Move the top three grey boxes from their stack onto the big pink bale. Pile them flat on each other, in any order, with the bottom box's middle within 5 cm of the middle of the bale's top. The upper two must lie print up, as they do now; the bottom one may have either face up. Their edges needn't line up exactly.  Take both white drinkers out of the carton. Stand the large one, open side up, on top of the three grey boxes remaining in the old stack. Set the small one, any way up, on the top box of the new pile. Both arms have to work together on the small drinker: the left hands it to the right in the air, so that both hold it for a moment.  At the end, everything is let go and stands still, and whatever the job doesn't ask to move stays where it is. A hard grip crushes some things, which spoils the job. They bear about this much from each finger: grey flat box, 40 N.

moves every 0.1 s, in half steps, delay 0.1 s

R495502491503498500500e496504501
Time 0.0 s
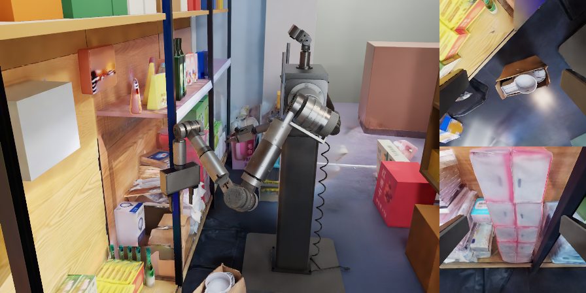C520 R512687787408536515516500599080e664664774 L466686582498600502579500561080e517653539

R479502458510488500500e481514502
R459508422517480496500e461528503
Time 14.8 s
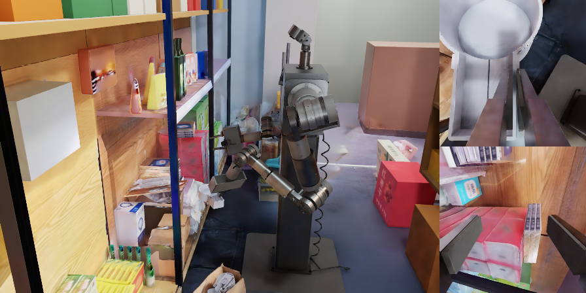C520 R492677741407525526476403507057e611684780 L503709660471579554589501546003e589684586

L479406595508482506498
L464408594509480505498
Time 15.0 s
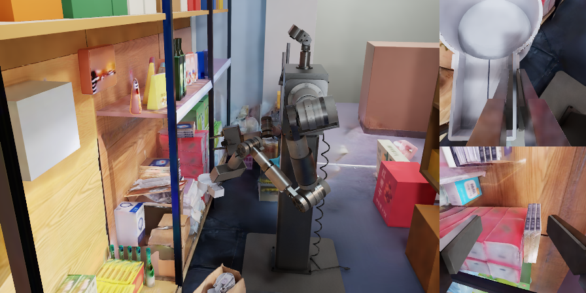C520 R492677741407525526476403507057e611684780 L501700670465577554585501553003e585683592

L453414598509482505498e429478568
L433428591507482505498e383482537
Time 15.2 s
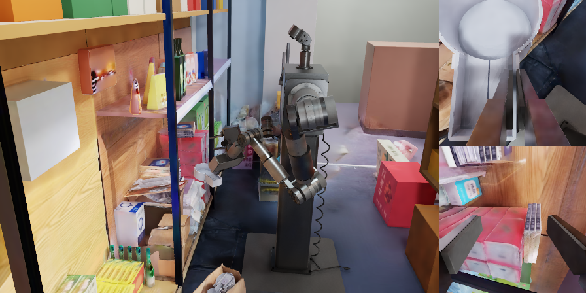C520 R492677741407525526476403507057e611684780 L497691680460574554580499560003e581680602

L412442585504486507498
L395460573502488506498
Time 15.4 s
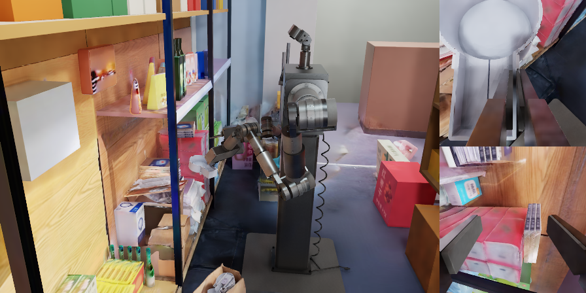C520 R492677741407525526476403507057e611684780 L490685689456573552576499565003e569678605

L387474567500490503498e354452511
L379482560500492503498e356442507
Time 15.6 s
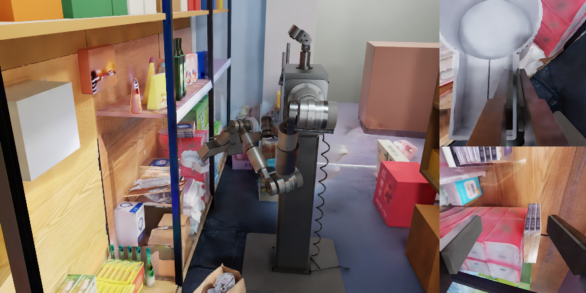C520 R492677741407525526476403507057e611684780 L480682697454572551573498569003e555674608

L372484556498492504498
L375490553497492503498
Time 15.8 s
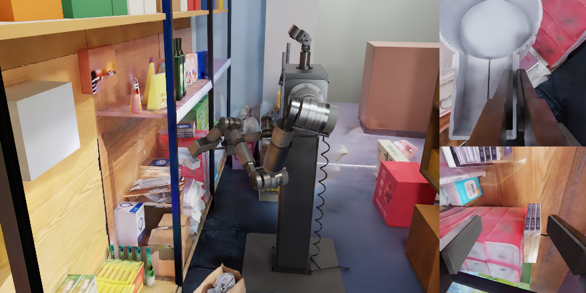C520 R492677741407525526476403507057e611684780 L467682704452572550571498571003e541668609

L378488556500492503498e378406512
L393494546493492498498e379388514
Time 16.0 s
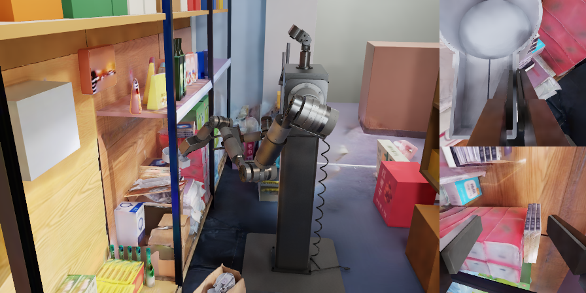C520 R492677741407525526476403507057e611684780 L455681711451572549568497573003e529659611

L406506533485494494498
L443510516485498491498
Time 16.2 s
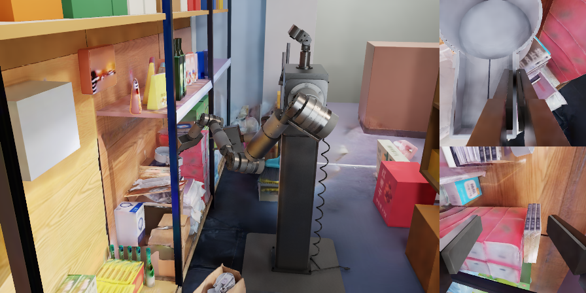C520 R492677741407525526476403507057e611684780 L445683716452575545566497575003e518648613

L477516501485500489498
L492514499492500494498
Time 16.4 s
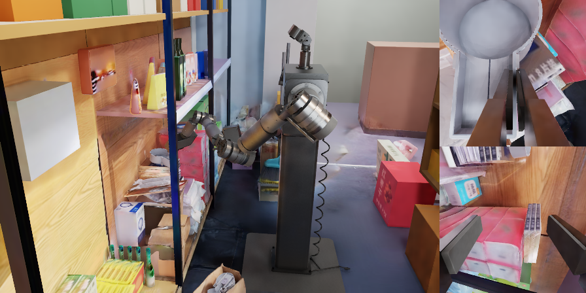C520 R492677741407525526476403507057e611684780 L441685717456580541566498575003e510637615

L492506496
L499506498
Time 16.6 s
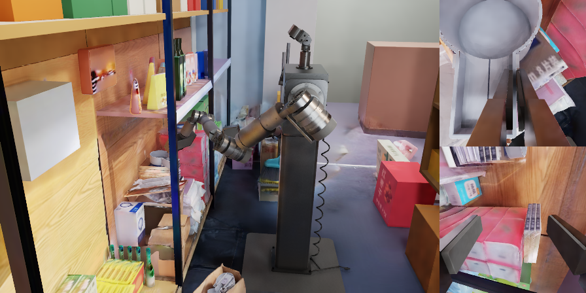C520 R492677741407525526476403507057e611684780 L440686717457581539566499575003e508633616

hold
hold
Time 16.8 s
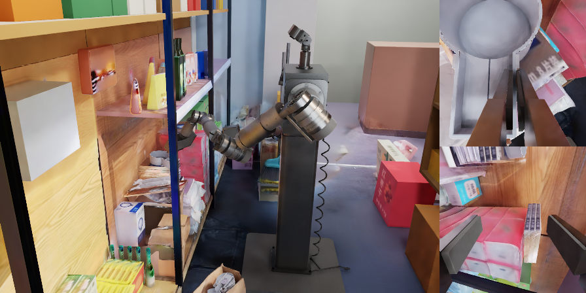C520 R492677741407525526476403507057e611684780 L440686717457581539566499575003e508633616

hold
L500500500500500500517
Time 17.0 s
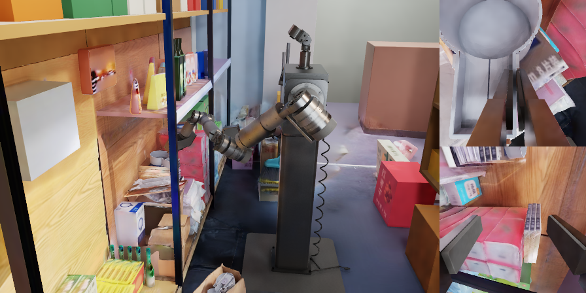C520 R492677741407525526476403507057e611684780 L440686717457581539566499575003e508633616

L500500500500500500517
L502488499505500506506
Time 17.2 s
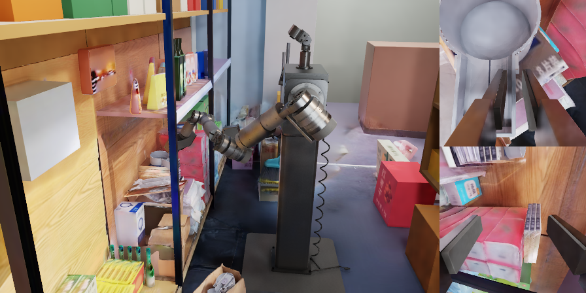C520 R492677741407525526476403507057e611684780 L440686717457581539566499575016e508634615

L502474499509500511500
L511468491511500514500
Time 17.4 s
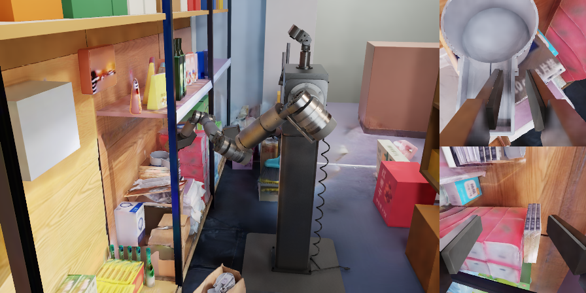C520 R492677741407525526476403507057e611684780 L440684717454579541566499575019e508635614

L520462486513500515500e525562464
L524478483508500506500e528552480
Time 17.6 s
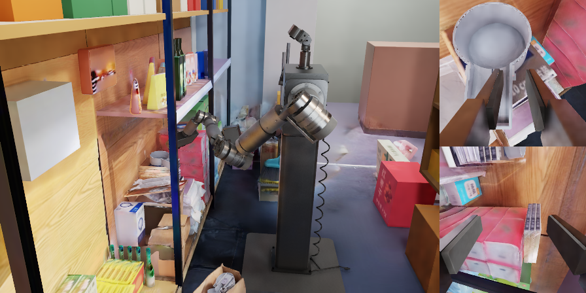C520 R492677741407525526476403507057e611684780 L442679717449573545566500575019e509640610

L527494486
L513498494
